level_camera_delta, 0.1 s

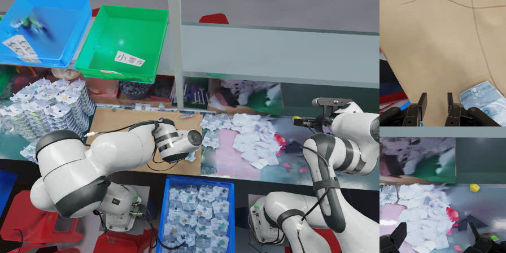R 498 762 358, 4 88 48, 100 -1 -7, 90. L -87 1068 293, -33 94 5, 63 18 76, 34. Camera 1155, 0 91 40, 100 0 0

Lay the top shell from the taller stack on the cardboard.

L433489567507477496499
